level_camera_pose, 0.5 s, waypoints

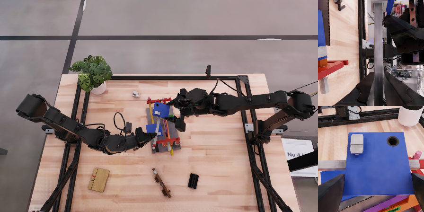R 27 818 366, -85 51 13, 17 2 99, 64. L -31 825 260, 91 23 35, 26 -97 -4, 9. Camera 1029, -1 90 43, 100 1 0
R507705342415551513517502599064 L492706315591523535526403496009

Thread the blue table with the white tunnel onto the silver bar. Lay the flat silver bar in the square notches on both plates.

R507705342415551513516502599023 L490706314591523535526403496019
